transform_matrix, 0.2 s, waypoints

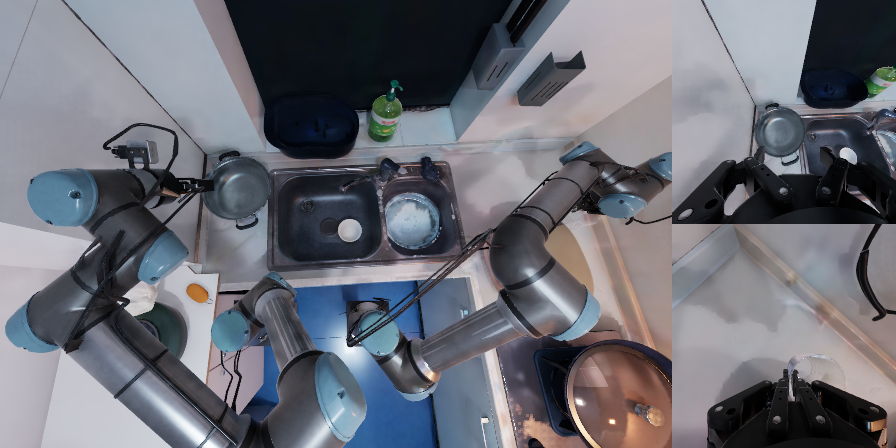R 414 -969 137, -2 -13 -99, -71 -69 11, 8. L 373 271 416, 48 0 -88, 0 -100 0, 88. Camera 106 -89 990, 27 0 -96, 1 -100 0
right matrix: 0.699 -0.715 -0.017 0.414 -0.710 -0.691 -0.134 -0.969 0.084 0.106 -0.991 0.137; gripper: 0.008
left matrix: 0.879 -0.001 0.477 0.373 0.000 -1.000 -0.002 0.271 0.477 0.002 -0.879 0.416; gripper: 0.088

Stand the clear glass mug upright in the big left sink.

right matrix: 0.699 -0.715 -0.015 0.427 -0.710 -0.691 -0.135 -0.940 0.086 0.105 -0.991 0.216; gripper: 0.000
